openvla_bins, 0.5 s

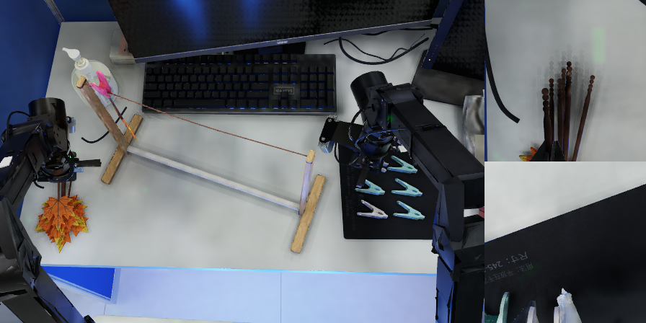R 254 -2 1018, 5 37 93, 36 -87 33, 16. L -384 28 1036, -28 27 92, 96 -1 29, 2. Camera 987, -6 -38 -92

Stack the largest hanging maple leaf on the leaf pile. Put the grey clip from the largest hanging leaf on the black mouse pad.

129 129 130 129 129 128 121 128 129 130 128 126 128 46
